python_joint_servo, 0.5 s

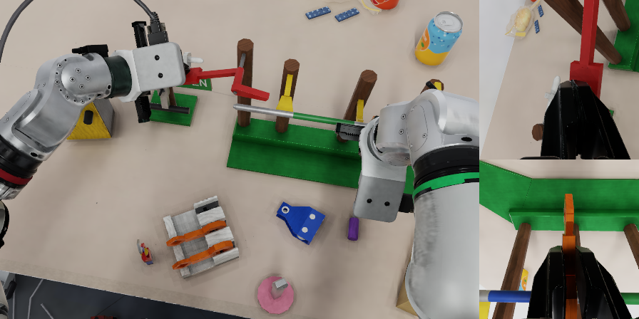R joints -121 -49 121 45 -33 -66 21, 384 -175 151, 36 -2 -93, -4 100 -3, 9. L joints -74 57 -40 10 -19 28 -44, 432 104 198, 68 -52 -53, -72 -33 -60, 0. Camera 75 -59 662, 45 10 -89, 22 -97 0
right.servo_j([-2.115, -0.853, 2.117, 0.787, -0.574, -1.154, 0.364])
right.gripper.move(0.009)
left.servo_j([-1.290, 0.990, -0.701, 0.175, -0.339, 0.489, -0.775])
left.gripper.move(0.000)

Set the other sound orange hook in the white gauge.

right.servo_j([-2.131, -0.838, 2.104, 0.779, -0.482, -1.142, 0.431])
right.gripper.move(0.000)
